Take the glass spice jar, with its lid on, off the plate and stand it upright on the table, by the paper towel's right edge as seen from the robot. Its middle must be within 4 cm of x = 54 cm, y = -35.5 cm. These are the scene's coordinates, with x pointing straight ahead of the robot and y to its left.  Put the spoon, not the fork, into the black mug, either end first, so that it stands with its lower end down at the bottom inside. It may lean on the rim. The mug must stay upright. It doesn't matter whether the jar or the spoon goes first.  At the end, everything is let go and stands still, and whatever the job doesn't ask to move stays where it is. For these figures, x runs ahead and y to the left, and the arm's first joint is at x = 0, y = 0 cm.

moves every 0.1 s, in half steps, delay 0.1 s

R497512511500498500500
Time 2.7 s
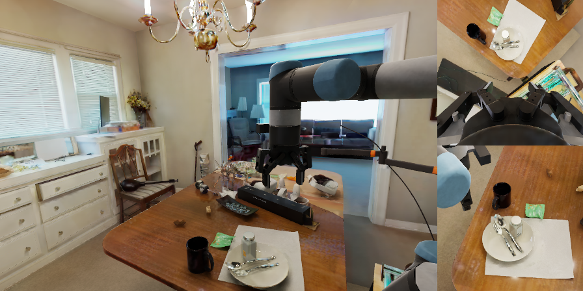C511 R542557381500600498598500519085

R493524522500496500500
R483554547500490500500
R477576565500484500500
R471596583500480500500
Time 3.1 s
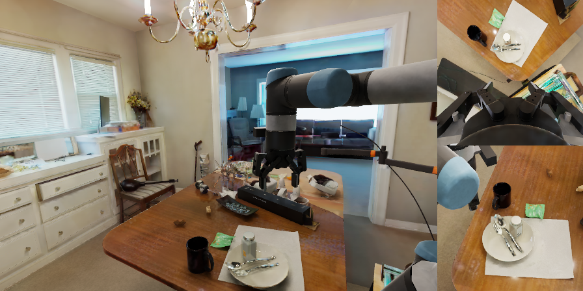C511 R539564389500600499597500525085

R470602588500480500500
R468606590500480500500
R470606590500480498500
R470606588500480498500
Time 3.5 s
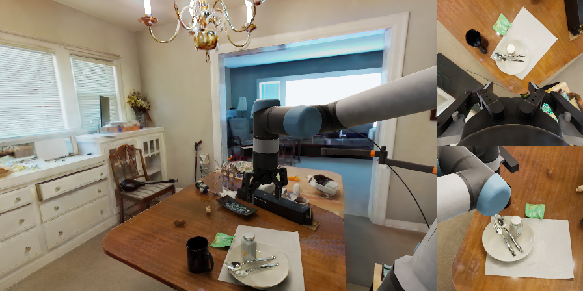C511 R533580404499600500593501536085

R470606588500480498500
R472604579500484500500
R476602572500488500500
R484594553500494500500
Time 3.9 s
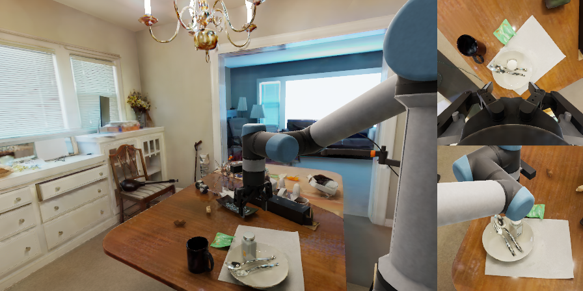C511 R528598419500600500589500546085

R488588542
R494564524
R497548515
R501522504
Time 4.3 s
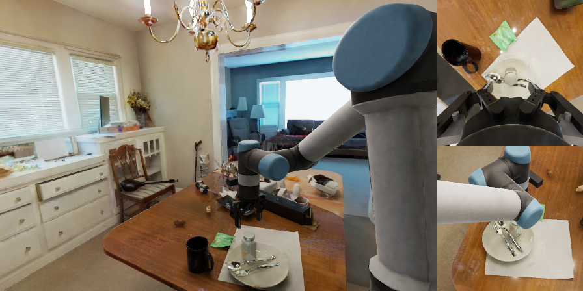C511 R525612427500600501588500548085

R502512500
R503504497
R503504497
R503504497
R501504498
R501504498
R501504498
hold
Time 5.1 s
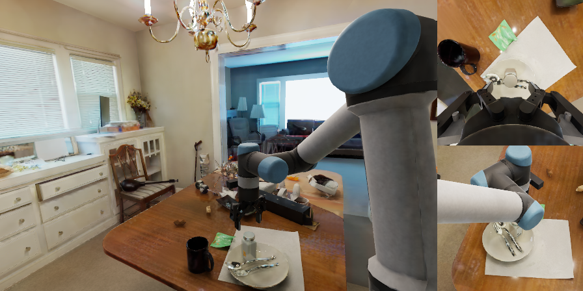C511 R525614427500600500588500548085

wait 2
R501514498
R501524498
R501550498
R502564500
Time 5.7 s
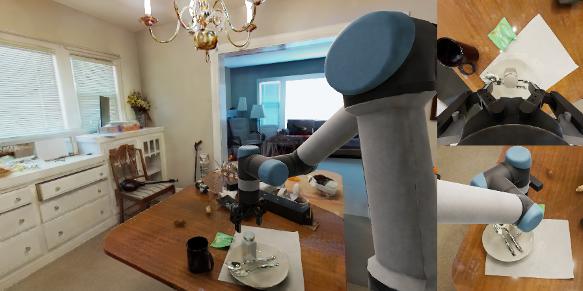C511 R525617427500600500588500548085

R502570500
R500562500
R500544500
R500528498
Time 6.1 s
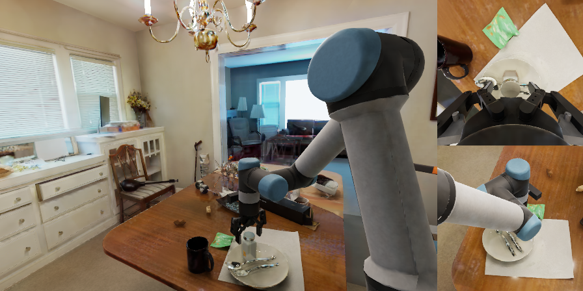C511 R525629427500600500588500548085

R500510498
R500504498
R500500500500502500460
R500500500500502500460
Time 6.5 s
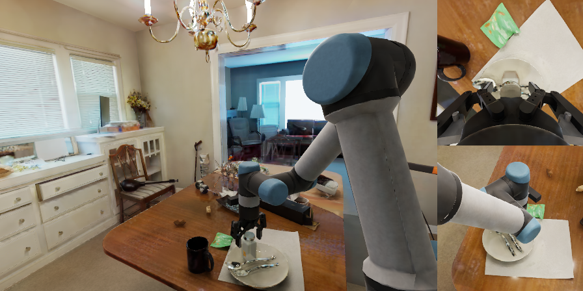C511 R525631427500600500588500548085

R500500500500500500460
R500500500500500500460
R500500500500500500460
R500500500500500500460
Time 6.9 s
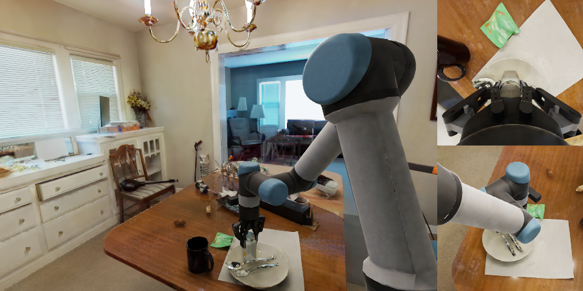C511 R525631427500600500588500547042

R500500500500500500460
R500500500500500500460
R500500500500500500460
hold
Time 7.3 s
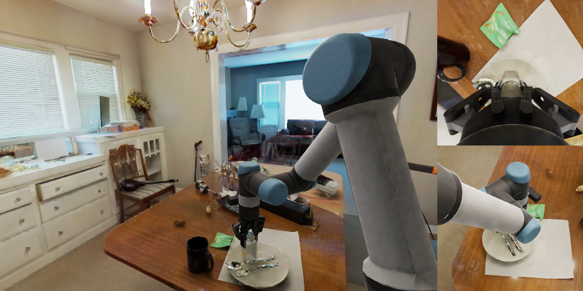C511 R525631427500600500588500547040

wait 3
R499488502
R497476505
R495448514
R492428518
R493428520
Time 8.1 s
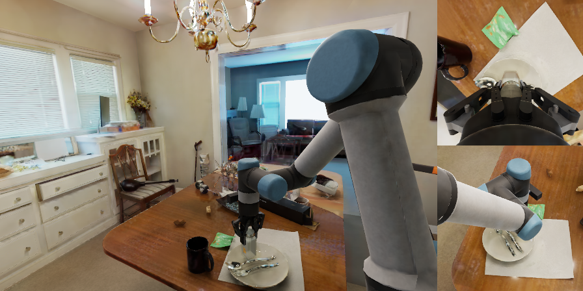C511 R525626428500600499588500547040

R494444516
R497470511
R498482507
R499492504
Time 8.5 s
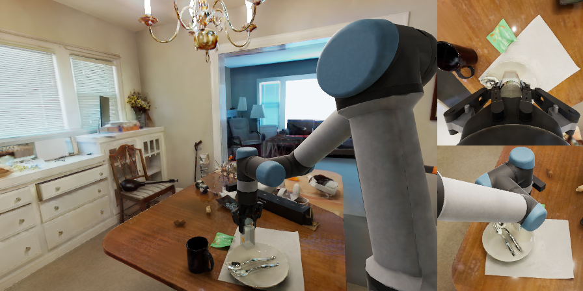C511 R524618430500600499588500548040

R499492504
R499492504
R499492504
R499494502
hold
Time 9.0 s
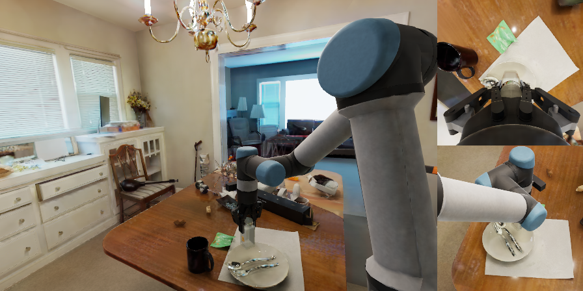C511 R524618430500600500588500548040

hold
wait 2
R510498516500496500490
R518498531500490500490
R539494567500476500490
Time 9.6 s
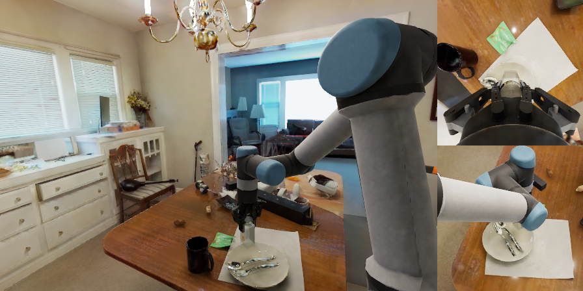C511 R526617433500600500587500550040

R553496592498466500490
R567496615498460499490
R568498617498458499490
R571502621500458500490
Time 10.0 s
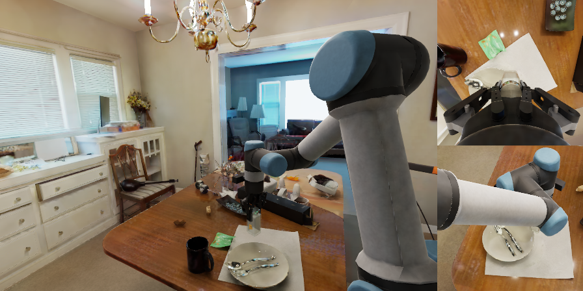C511 R535615449500600500575500566040

R571504621500456500490
R570516619498458500490
R567524615498458499490
R560548603498464500490
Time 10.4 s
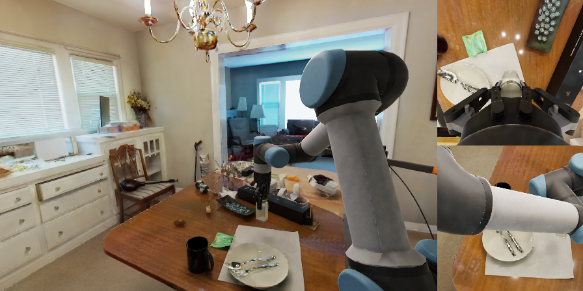C511 R547615471500600501554499584040

R553566592498468500490
R535578559498478500490
R521578536498486500490
R506562509
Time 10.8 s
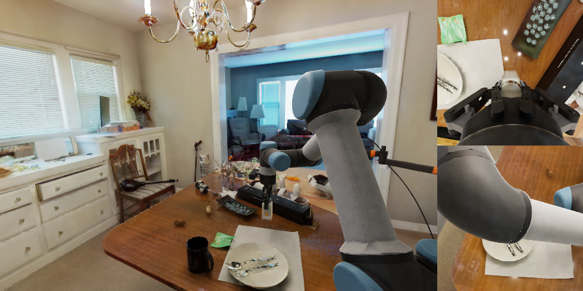C511 R556627487500600500537500593040

R504546501
R501528498
R501524498
R501518496
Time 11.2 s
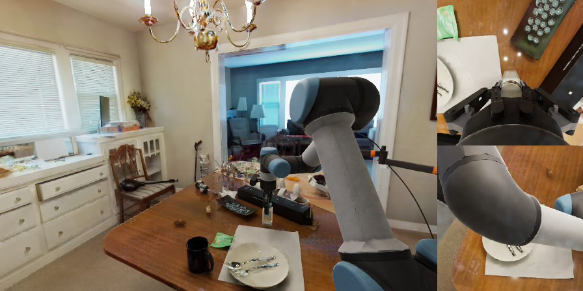C511 R557631488500600500537500593040

R501512496
R501510496
R501510496
R499510496
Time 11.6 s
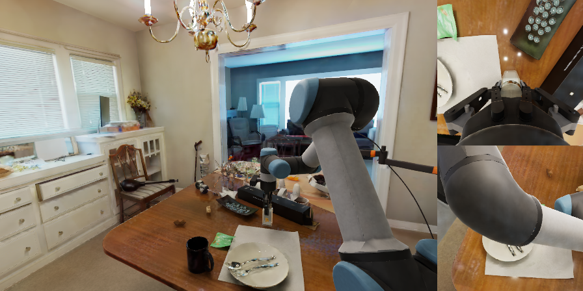C511 R557632487500600500537500593040

R500508498
R500504498
hold
hold
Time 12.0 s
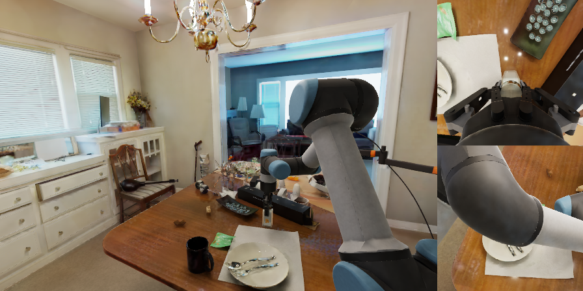C511 R557633487500600500537500593040

hold
R500500500500500500527
R500500500500500500527
R500500500500500500527
R500500500500500500521
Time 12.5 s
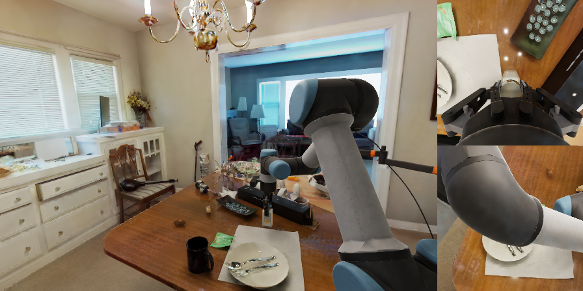C511 R557633487500600500537500593052

R500500500500500500508
hold
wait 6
R500486500
R500470500
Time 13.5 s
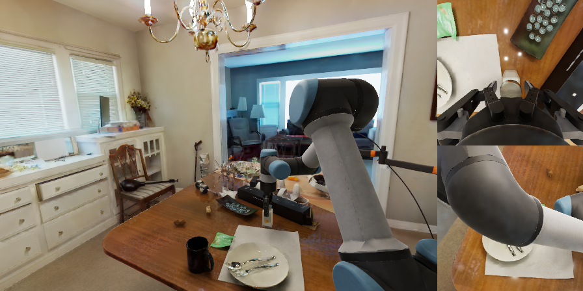C511 R557633487500600500537501593067

R500430500
R499398502
R495388489502496501500
R489398474501492506500
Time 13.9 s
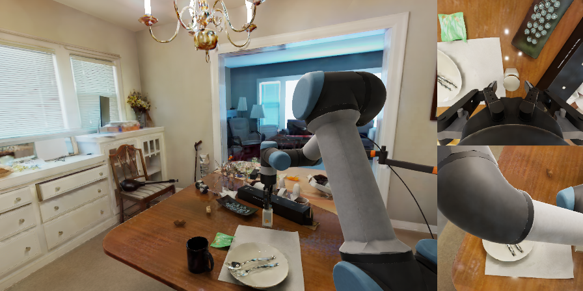C511 R557621486500600499536501593067

R476438434502478516500
R466470403501468522500
R459500376503460528500
R458506370503460530500
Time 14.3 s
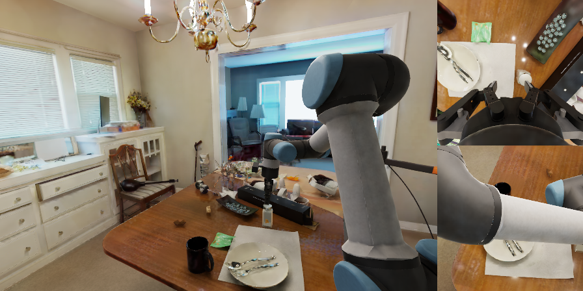C511 R552612473490599498522504597067

R458516370503460530460
R459520376503460528460
R465528391502464524460
R470536400501468522475
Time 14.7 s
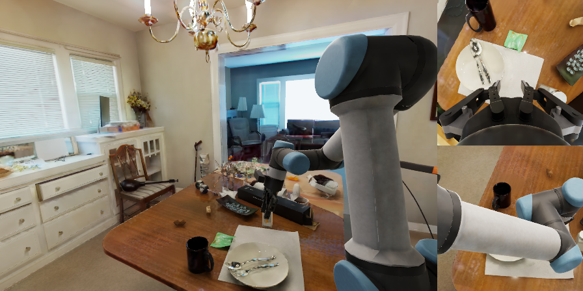C511 R544617447471595493493505600035

R474544412501472520491
R473548416503474520500
R475546422502476518500
R477546423502476516500
